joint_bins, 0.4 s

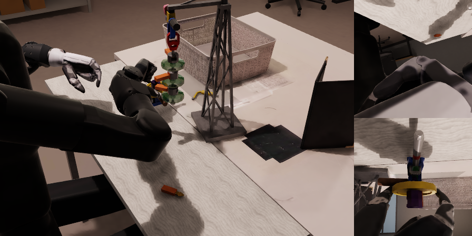R joints -61 -12 68 6 -87 -6 28, 466 133 80, 76 0 -65, 2 100 3, 73, tips 6 77 173, 7 165 178, -12 101 122, -23 102 121, -37 101 123. L joints 4 36 11 -34 -1 3 -44, 276 179 121, -17 -93 -33, 93 -26 25, 35, tips 29 106 163, 31 164 168, 30 111 106, 50 114 101, 65 118 97. Camera 47 -779 683, 39 72 -58, 88 -48 -1

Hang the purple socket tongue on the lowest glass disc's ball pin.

118 110 147 125 121 122 67 159 128 128 128 128 128 128 128 128 128 128 128 128 128 128 128 128 128 128 128 128 128 128 108 128 128 128 128 128 128 128 128 128 128 128 128 128 128 128
